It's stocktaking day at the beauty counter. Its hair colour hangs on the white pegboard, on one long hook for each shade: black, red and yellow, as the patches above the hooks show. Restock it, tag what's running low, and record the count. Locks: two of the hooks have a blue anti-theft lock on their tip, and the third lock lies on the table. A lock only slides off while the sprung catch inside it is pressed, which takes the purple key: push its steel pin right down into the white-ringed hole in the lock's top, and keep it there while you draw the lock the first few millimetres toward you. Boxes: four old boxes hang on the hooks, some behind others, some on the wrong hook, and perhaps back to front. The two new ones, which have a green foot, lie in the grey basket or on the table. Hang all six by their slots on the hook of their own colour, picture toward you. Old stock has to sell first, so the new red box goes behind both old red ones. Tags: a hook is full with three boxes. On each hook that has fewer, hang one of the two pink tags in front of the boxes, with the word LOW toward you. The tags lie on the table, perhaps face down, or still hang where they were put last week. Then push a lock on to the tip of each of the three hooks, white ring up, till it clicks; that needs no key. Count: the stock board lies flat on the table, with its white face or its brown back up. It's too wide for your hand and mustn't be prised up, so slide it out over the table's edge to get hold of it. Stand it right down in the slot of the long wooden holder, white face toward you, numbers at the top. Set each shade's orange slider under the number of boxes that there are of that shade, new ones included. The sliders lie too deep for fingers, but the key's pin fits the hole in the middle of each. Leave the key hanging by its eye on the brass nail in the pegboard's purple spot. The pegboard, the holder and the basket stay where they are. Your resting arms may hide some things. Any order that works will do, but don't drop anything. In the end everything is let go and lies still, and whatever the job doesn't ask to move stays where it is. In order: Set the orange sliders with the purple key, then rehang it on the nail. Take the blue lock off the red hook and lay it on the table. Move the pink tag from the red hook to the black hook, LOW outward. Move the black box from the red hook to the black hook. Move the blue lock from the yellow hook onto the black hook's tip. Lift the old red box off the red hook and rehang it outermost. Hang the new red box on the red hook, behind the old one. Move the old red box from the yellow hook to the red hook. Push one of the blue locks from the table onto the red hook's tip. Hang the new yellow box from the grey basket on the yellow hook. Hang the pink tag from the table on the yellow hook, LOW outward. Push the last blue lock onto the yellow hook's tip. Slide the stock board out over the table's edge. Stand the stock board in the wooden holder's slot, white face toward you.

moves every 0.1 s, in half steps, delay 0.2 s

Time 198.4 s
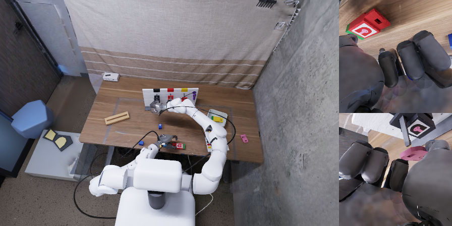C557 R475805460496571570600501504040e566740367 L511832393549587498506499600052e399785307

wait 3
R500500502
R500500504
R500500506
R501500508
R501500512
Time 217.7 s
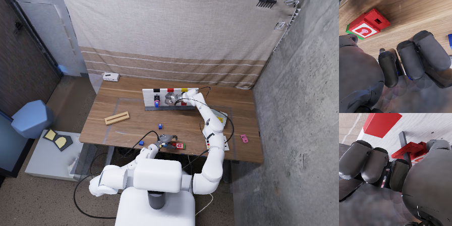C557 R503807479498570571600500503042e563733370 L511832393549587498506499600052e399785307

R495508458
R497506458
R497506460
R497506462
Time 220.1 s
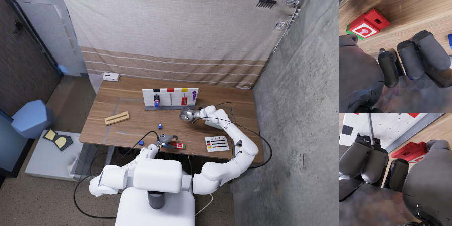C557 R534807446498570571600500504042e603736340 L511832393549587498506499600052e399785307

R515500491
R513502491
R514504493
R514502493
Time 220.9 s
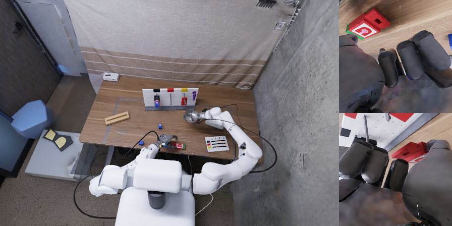C557 R540807443498570571600500504042e605735336 L511832393549587498506499600052e399785307

R500504498
hold
hold
hold
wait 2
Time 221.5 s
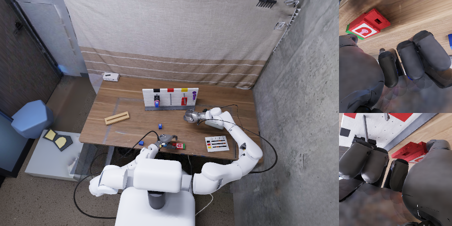C557 R540807443497570571600500504042e605735336 L511832393550587498506499600052e399786307

hold
L508526499
L514552499
L516558497
L514548497498502500500
L512534499
L508528501
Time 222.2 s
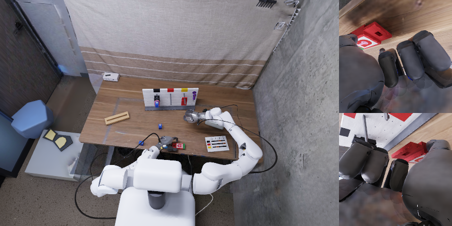C557 R540807443497570571600500504042e605735336 L514842393549587497506500600052e402787307

L506516502
L504506500
L504498500500500498460
L504498500500500498460
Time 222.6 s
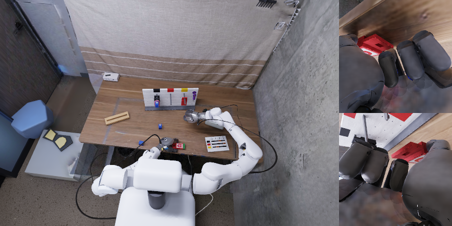C557 R540807443497570571600500504042e605735336 L514846393549587497506500600052e403787308

L502500500500500500462
L502498500500500500462
L500498500500500500462
L500474502
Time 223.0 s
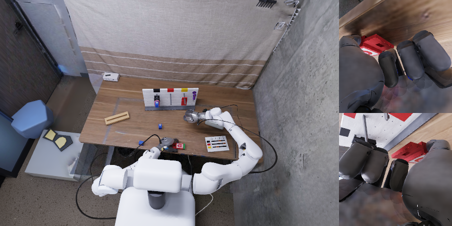C557 R540807443497570571600500504042e605735336 L515845393550587497506500600042e403787308

L500448502
L497446518511508507490
L494458533519516515490
L491468543524520520490
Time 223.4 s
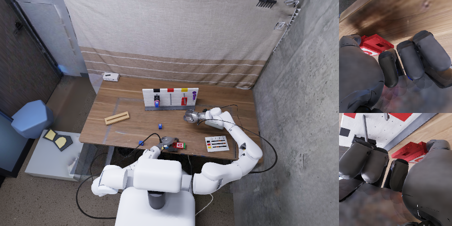C557 R540807443497570571600500504042e605735336 L514838394546589498510497599042e401786311

L491470545526522522490
L491472547526524524490
L492474549524524524490
L490474549524522524490
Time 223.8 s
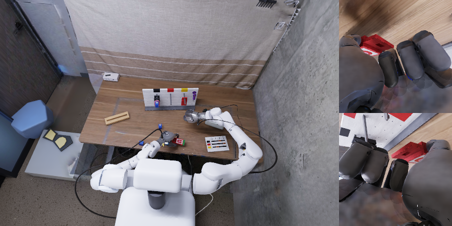C557 R540807443497570571600500504042e605735336 L513833401534594506525485596042e399783319

L488474549526522524490
L490476549526522524490
L490476549526522524490
L490474549526522524490
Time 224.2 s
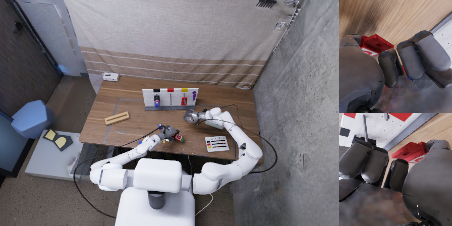C557 R540807443497570571600500504042e605735336 L511829410520596518543475587042e397778330

L488474549526522524490
L488474549524522524490
L488474549524522524490
L488472551526522524490
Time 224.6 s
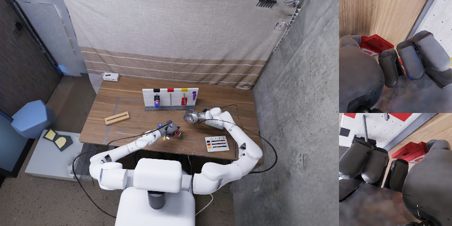C557 R540807443497570571600500504042e605735336 L510825418508594532561470573042e396773339

L488474551526522524490
L488474549526522524490
L488472549526522524490
L490472549526522524490
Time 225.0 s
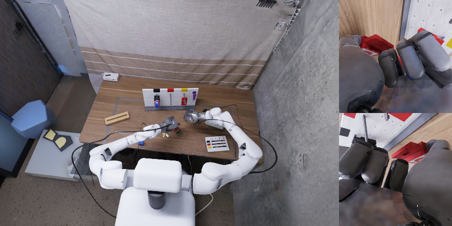C557 R540807443497570571600500504042e605735336 L508820428498587550579471554042e396766348

L490472551524522522490
L490472549524522522490
L488472549526522524490
L489472547526522524490
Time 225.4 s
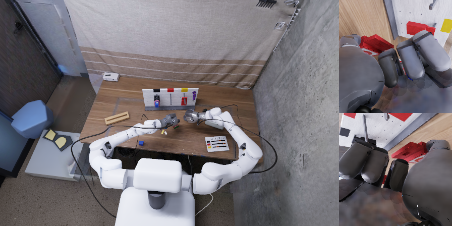C557 R540807443497570571600500504042e605735336 L506816436494577563589476538042e396760354

L489474547524522524490
L491472547524522522490
L493470547524522522490
L493474545524520522490
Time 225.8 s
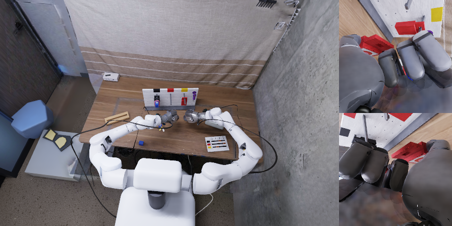C557 R540807443497570571600500504042e605735336 L504811444494564577597487519042e397754360

L493476541519518519490
L494484529513512513490
L496490526509506507490
L500496522
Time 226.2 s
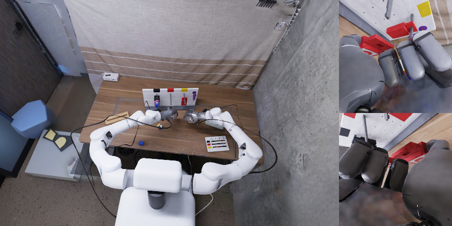C557 R540807443497570571600500504042e605735336 L503807452496552585600498506042e399749364

L500498520
L499496518502500502490
L499496516
L499496516502502502490
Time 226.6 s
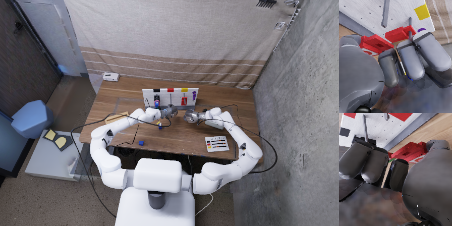C557 R540807443497570571600500504042e605735336 L503807455496551586600499505042e400748366

L497496518
L499498512
L500498506
hold
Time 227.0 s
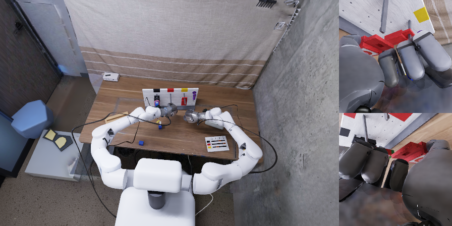C557 R540807443497570571600500504042e605735336 L502807458496550587600500504042e401747367

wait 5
L498498504
L499498508
L499498512
L499498512
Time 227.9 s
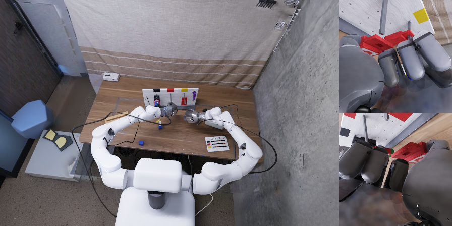C557 R540807443497570571600500504042e605735336 L502806459496550587600500504042e402747367

L499498512
L499498512
L499498514
L499498516
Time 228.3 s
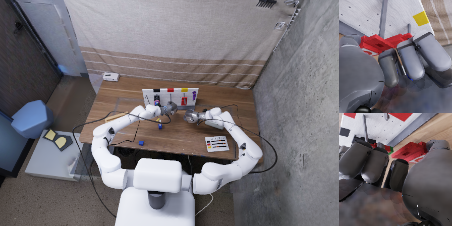C557 R540807443497570571600500504042e605735336 L502806462497550587600500504042e403746368

L500500522
L500500528
L499498540
L498498550
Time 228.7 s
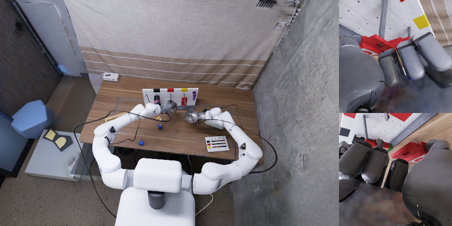C557 R540807443497570571600500504042e605735336 L502806465497550586600500504042e406745370

L498498554
L497498546
L499498538
L500498522
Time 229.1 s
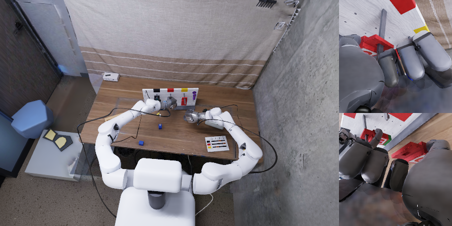C557 R540807443497570571600500504042e605735336 L502806475497550586600500504042e411744372

L499498518
L499500518
L500498520
L499498518
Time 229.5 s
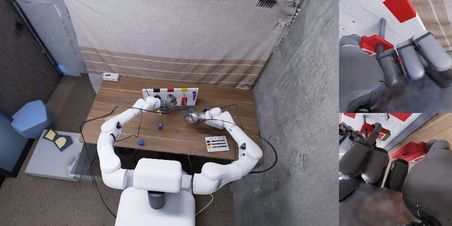C557 R540807443497570571600500504042e605735336 L501807479496550586600500504042e415743374

L501498516
L499498516
L501498516
L501498510
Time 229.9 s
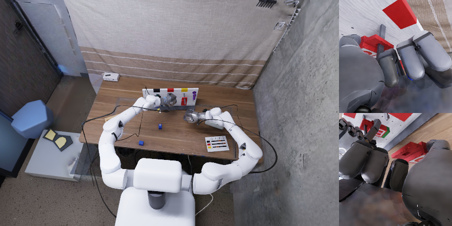C557 R540807443497570571600500504042e605735336 L501807482497550586600500504042e417742375

hold
hold
hold
L500500500500500500516
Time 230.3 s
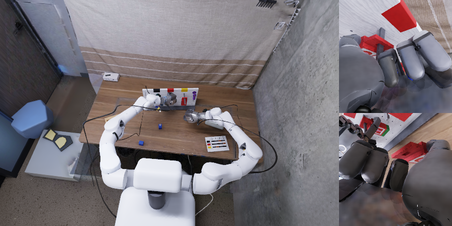C557 R540807443497570571600500504042e605735336 L501806483496550587600500504042e419741375

L500500500500500500516
L500500500500500500513
hold
hold
hold
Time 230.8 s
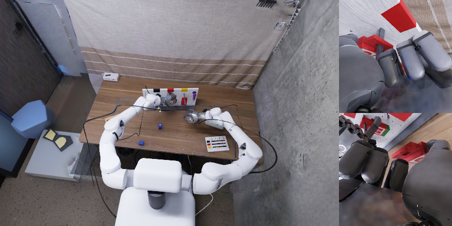C557 R540807443497570571600500504042e605735336 L501806483496550587600500504052e418741375

hold
L501490482
L501480466
L501476456
L499476456
R473500508 L486462473498498498500
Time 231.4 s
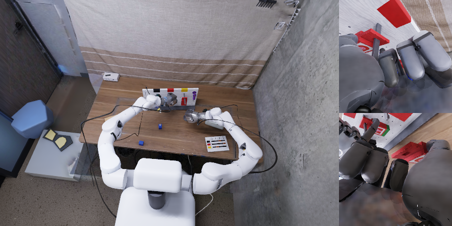C557 R540807443497570571600500504042e605735336 L502803478496550587600500504052e414741374

R443500516 L473444492494496496500
R425496520 L462430507494492496500
R453494516 L475444510498494496500
R457496517500500502490 L473450508498494496500
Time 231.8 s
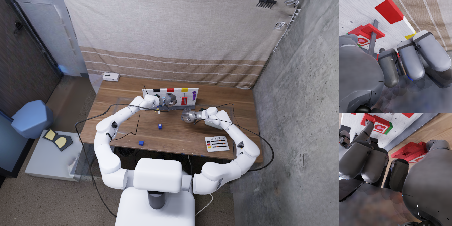C557 R529808446497570571600500504042e601737341 L498793474495554584600498507052e407738373

R447500522 L462450503492492495500
R429496521 L452434508492488495500
R453496516 L465448511496492496500
R455496517 L463458509496492496500
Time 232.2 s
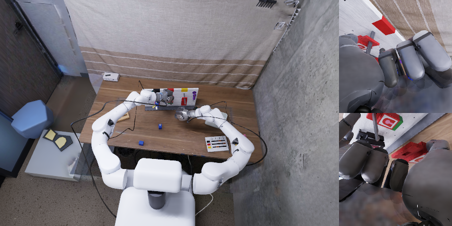C557 R517808449496570571600501504042e596739347 L491783475492558581599495513052e403734373

R447498522 L450462504489488493500
R427494521 L436452509489486493500
R455496517 L455462509494490494500
R482498525 L447484510492488495500
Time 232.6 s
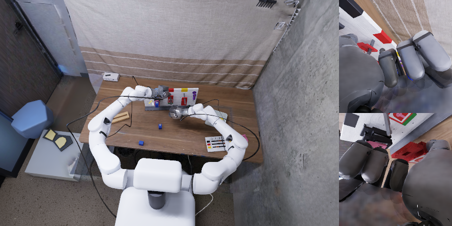C557 R506808452496570571600501505042e590740353 L483776475490564576598492520052e400730372

R495498538 L434504505485484491500
R491496541 L421508510485482493500
R496494528 L446506506490488497500
R503496514 L464516503494492496500
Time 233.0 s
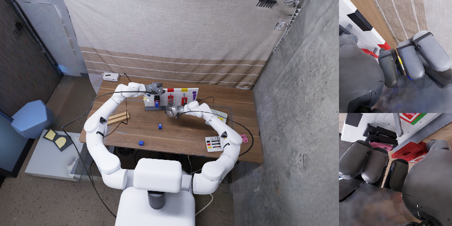C557 R503808458496571571600501504042e585740357 L472776477486571569595489530052e396729371

R504498506 L472524502494494494500
R500496502 L468530502494494496500
R500496502 L474524502494494498500
L482518499496496498500
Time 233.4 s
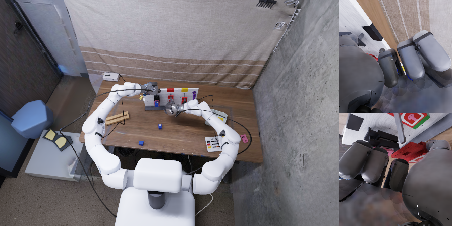C557 R503808459497571571600501504042e583740358 L466779477485574566593488534052e395730369

L484516499496496498500
L486514499
L486512501498496498500
L486512501498496498500
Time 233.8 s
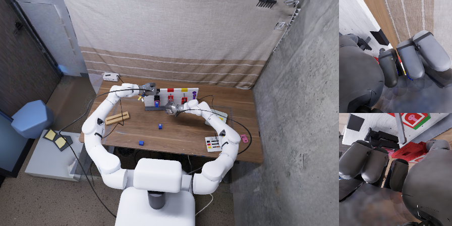C557 R503807459497570571600501504042e583740358 L464782477485575564593488536052e394730369

L484514499496496498500
L488510501
L494504500
hold
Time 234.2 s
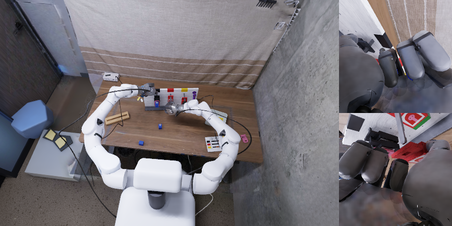C557 R503807459497570571600501504042e583740358 L462783478484576563592488538052e394731369

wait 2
R500500504
R498500506
R499498508
R499498510
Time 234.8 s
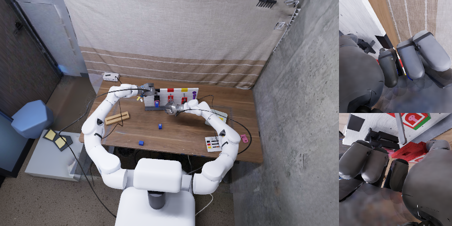C557 R503807460497570571600501504042e583740359 L462784477484576562592488538052e394731369

R499500514
R499500516
R500502520
R502502526
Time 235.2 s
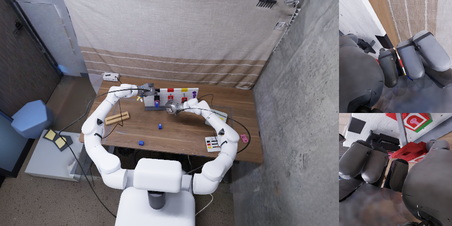C557 R503807462496570571600501504042e581739360 L462784477484577562592488538052e394731369

R501500536
R501500542
R501500536
R500502528
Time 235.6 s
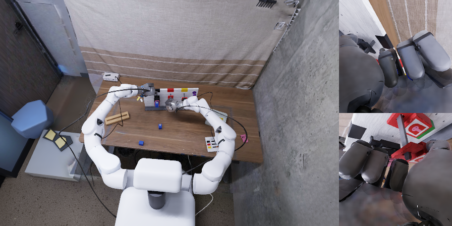C557 R503807470496570571600501504042e575737364 L462784477484577562592488538052e394731369

R502502524
R501502520
R501500518
R501502516
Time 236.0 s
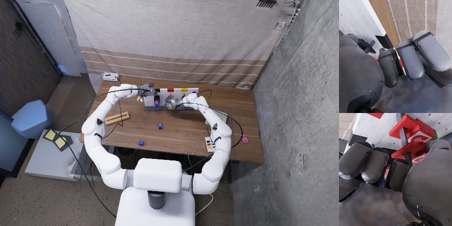C557 R503807474496570571600501504042e570736367 L462784477484577562592488538052e394731369

R501502516
R501502516
R501500512
R502500506
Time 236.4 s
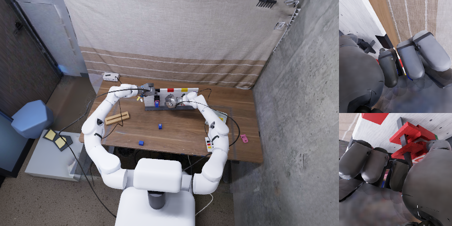C557 R502808477496570571600501504042e567735368 L462784477484577562592488538052e394731369

R502500502
hold
hold
R500498502500500502516
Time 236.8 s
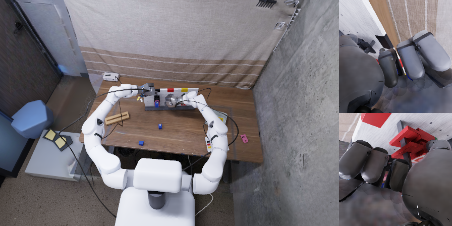C557 R503808477497570571600501504042e566734369 L462784477484577562592488538052e394731369

R500498502500500502516
R500500500500500500513
hold
hold
hold
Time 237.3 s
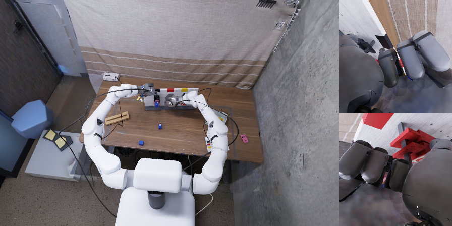C557 R503807478496570571600501504052e567734369 L462784477484577562592488538052e394731369

hold
R501488486
R502474472
R499464464
R497464462
R524442474496502502500 L524464496504504502500
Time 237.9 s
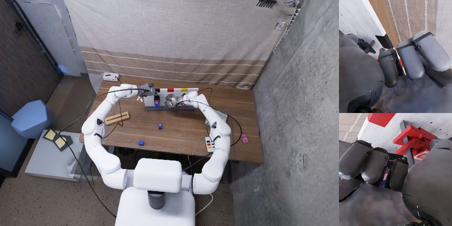C557 R504803473497570571600501503052e572733366 L462784477484577562592488538052e394730369

R553422486494508504500 L546426493506508504500
R578408500494514506500 L572404493510510503500
R582410502494514506500 L580404494512512505500
R576430500494514504500 L577430490512512505500
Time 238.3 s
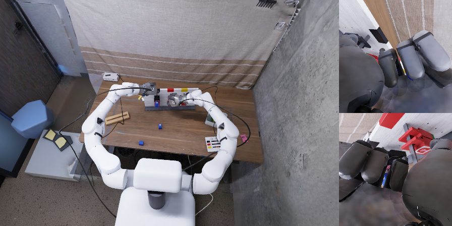C557 R512791469498574568600504499052e581730363 L469774476484574565593489535052e396728370

R566444499494512504500 L571448491510510503500
R562454497494510504500 L566458491508510503500
R540470501498506502500 L542472495506506502500
R546476501498508502500 L546484495508506503500
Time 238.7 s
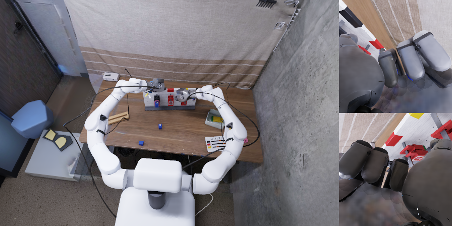C557 R527779468502577564599507489052e588724359 L483762474488569571596490527052e401725374

R558478496494510504500 L558494492508508505500
R574472498492514505500 L577494484508512505500
R546480501496508502500 L550494492506508504500
R546488501496508504500 L546508495506506504500
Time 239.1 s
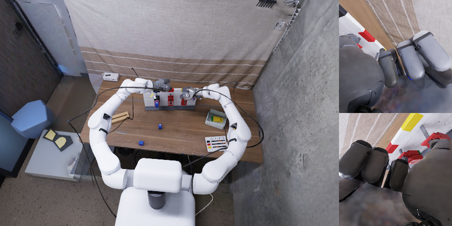C557 R538775468504579561598508483052e592721357 L494761472489565575597492521052e405725376

R562496495494512504500 L554520494508506505500
R584496498492516505500 L571530485508510505500
R550496498496508504500 L547524488504508504500
R546504499496508504500 L539530491504506502500
